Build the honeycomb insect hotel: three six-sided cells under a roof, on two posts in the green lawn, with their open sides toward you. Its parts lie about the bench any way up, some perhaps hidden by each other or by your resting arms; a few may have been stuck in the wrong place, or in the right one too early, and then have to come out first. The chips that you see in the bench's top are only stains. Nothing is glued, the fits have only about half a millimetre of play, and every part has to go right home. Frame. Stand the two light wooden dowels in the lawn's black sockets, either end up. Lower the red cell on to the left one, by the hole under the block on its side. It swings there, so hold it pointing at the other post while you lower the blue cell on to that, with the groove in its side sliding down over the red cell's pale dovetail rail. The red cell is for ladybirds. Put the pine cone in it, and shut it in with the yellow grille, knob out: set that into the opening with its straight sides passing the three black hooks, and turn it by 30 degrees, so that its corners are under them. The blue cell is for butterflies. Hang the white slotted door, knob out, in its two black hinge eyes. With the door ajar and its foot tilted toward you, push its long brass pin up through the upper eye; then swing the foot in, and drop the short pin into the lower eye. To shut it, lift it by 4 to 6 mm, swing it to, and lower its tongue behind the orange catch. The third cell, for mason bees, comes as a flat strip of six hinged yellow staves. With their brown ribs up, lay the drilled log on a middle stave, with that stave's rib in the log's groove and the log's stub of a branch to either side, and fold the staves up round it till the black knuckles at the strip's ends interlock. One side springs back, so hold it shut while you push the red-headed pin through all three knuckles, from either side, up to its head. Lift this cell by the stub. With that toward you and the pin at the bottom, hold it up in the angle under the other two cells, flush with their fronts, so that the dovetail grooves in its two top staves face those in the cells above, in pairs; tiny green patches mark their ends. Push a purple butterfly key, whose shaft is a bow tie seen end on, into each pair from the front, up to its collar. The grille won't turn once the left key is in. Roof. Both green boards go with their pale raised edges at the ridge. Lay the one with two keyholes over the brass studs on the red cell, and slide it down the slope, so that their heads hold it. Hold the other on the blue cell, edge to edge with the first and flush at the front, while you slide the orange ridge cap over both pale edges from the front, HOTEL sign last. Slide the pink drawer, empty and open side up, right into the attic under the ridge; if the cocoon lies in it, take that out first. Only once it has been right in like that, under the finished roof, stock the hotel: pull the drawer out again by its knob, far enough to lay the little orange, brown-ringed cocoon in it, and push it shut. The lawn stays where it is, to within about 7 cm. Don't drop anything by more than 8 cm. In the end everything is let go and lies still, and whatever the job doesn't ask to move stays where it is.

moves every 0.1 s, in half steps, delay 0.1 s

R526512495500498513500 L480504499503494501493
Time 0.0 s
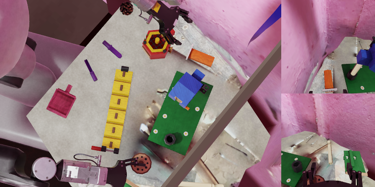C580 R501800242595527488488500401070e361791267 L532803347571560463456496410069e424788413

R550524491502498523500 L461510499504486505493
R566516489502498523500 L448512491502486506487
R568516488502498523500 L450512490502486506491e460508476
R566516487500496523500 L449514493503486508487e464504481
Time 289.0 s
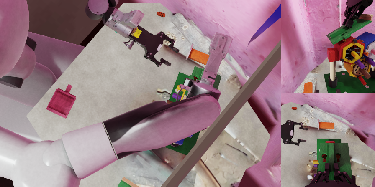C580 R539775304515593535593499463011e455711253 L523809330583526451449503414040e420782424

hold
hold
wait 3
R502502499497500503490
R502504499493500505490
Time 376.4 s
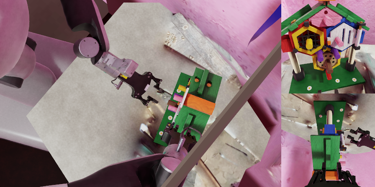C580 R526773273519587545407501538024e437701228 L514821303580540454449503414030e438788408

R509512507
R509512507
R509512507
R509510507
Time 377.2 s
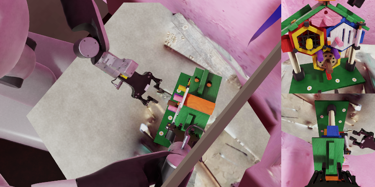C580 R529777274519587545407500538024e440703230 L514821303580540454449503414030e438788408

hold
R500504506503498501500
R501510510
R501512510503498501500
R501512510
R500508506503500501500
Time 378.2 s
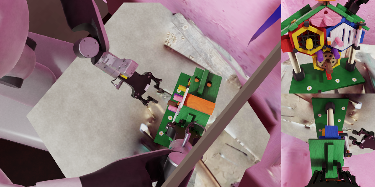C580 R529780277517586547407499536024e442705231 L514821303580540454449503414030e438788408

R496506506
R495502504
R494500502
R496500499
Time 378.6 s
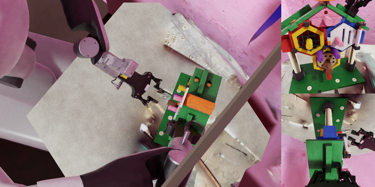C580 R528782279516586548407498535024e442706231 L514821303580540454449503414030e438788408

hold
hold
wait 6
R502494495
R505488490
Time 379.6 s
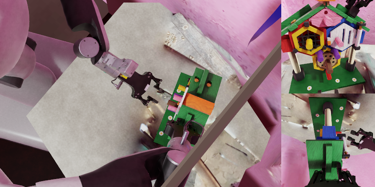C580 R528781278516586548407498536024e441705231 L514821303580540454449503414030e438788408

R501476480499502498500
R495470474
R480458461
R468452452
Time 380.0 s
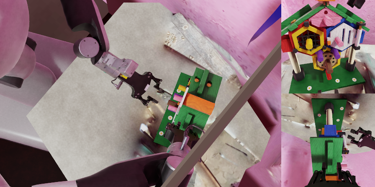C580 R527776275517586548407498536024e439703229 L514821303580540454449503414030e438788408

R463448445
R461448444
R476468464
R493488487
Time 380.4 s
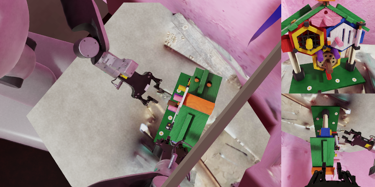C580 R520767265517586548407498537024e431699224 L514821303580540454449503414030e438788408

hold
hold
hold
hold
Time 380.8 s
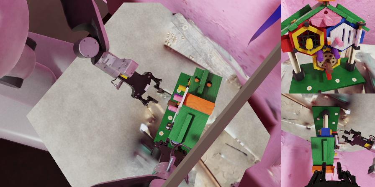C580 R519766264518586548407499537024e430698223 L514821303580540454449503414030e438788408

hold
hold
hold
hold
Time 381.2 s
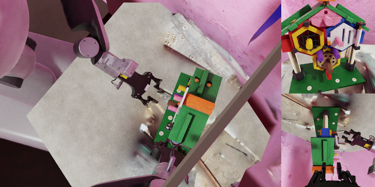C580 R519766264517586547407499537024e430698223 L514821303580540454449503414030e438788408

hold
hold
hold
hold
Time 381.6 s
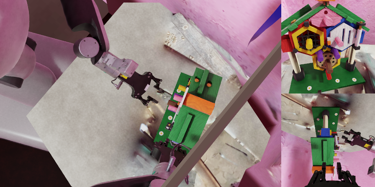C580 R519766264517586547407499537024e430698223 L514821303580540454449503414030e438788408

hold
hold
hold
hold
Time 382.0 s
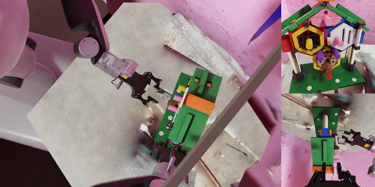C580 R519766264517586547407499537024e430698223 L514821303580540454449503414030e438788408

done
